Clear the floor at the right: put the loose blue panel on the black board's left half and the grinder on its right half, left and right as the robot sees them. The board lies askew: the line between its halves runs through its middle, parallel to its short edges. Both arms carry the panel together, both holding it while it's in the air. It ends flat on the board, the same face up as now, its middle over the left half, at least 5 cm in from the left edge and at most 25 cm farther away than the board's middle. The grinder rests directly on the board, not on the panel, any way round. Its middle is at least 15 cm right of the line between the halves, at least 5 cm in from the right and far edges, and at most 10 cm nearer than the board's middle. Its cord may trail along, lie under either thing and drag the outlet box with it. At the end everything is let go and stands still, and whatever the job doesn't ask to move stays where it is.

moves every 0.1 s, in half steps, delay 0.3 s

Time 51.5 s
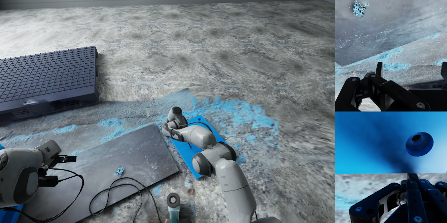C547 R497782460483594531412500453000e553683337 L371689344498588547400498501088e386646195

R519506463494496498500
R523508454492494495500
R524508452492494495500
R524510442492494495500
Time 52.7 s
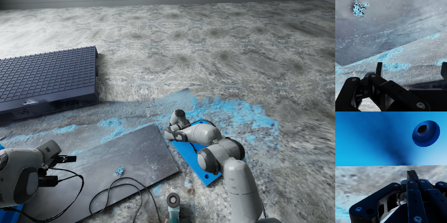C547 R502782447484596525416500445000e556669334 L371689344498588547400498501088e386646195

hold
hold
hold
hold
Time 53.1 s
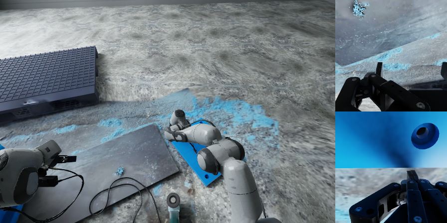C547 R502781447484596525416500445000e556669334 L371689344498588547400498501088e386646195

R502500494496500498539
R507502488490498493539
R509500487488498493496
R507498490490498493488
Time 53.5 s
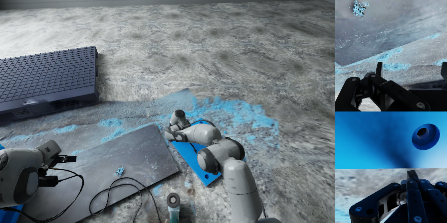C547 R502782446484596524416500445003e556669334 L371689344498588547400498501088e386646195

R507502490494498496478
R507502488496498498486
R511504483
R516504473494498496500
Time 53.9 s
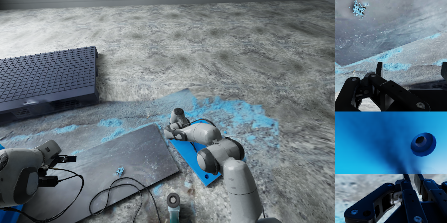C547 R503781444488598518417500444004e556669334 L371689344498588547400498501088e386646195

R521504463492496493500
R523504460490494493500
R523504456490494493500
R524506452488494493500
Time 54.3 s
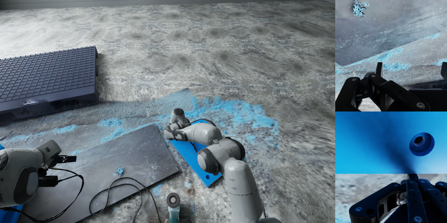C547 R505781441489598516418500443000e556666333 L371689344498588547400498501088e386646195

R524506450489492491500
R524504452489492491500
R522504451492492495500
R521502453496492498500
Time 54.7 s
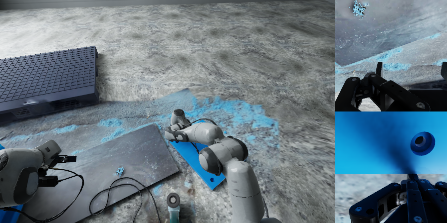C547 R508782433493599510420500439000e557662331 L371689344498588547400498501088e386646195

R522502451500494500500
R524502452498494500500
R522502451498492500500
R521502453498492498500
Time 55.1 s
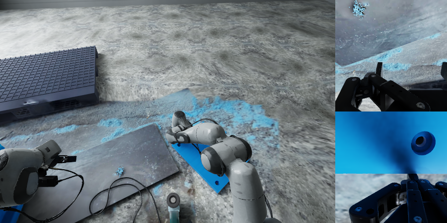C547 R511782425494600507423500436000e559656328 L371689344498588547400498501088e386646195

R521504453498492498500
R522502451498492500500
R522502451498492500500
R522502451498492500500
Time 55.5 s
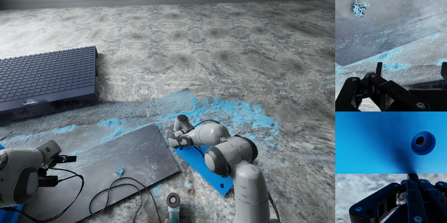C547 R514782417494600507427501432000e561650325 L371689344498588547400498501088e386646195

R520502453498494498500 L523510508498506502500
R519502457498494500500 L545520515496512502500
R516502467 L562526523496516502500
R514502479 L562526525498516502500
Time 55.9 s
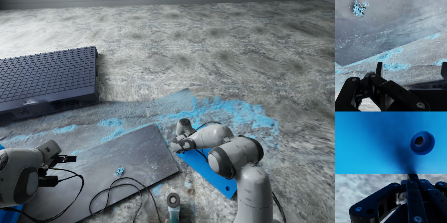C547 R517782409494600507430500428000e563646321 L372690345499588547400497502088e385645196

R509502487498498498500 L564526523496516502500
R507502488 L541518515498510502500
R500498494 L539516517498510502500
R494494502 L549520518498514502500
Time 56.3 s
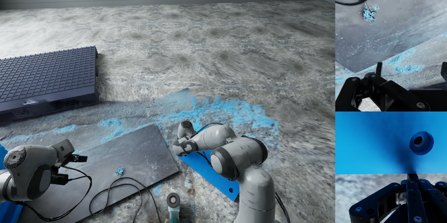C547 R519782405493600506432500427000e564643320 L385695349503590544401496515088e381641200

R489492507 L568530523496516502500
R491492509 L543518519496510502500
R496482504 L539514517496510502500
R498466502 L551516518496514502500
